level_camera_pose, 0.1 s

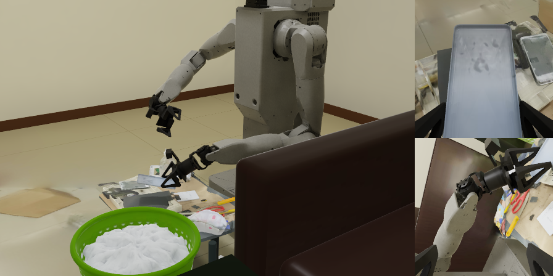R -152 649 1921, 42 26 -87, -45 89 5, 88. L -178 806 1692, -84 55 0, -3 -5 100, 73. Camera 927, 0 34 94, 100 0 0
R462662730542526413455589505088 L455701673416555500497495600073

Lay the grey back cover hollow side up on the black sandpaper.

R463664732538535414452587514090 L450703672419559497494497600063
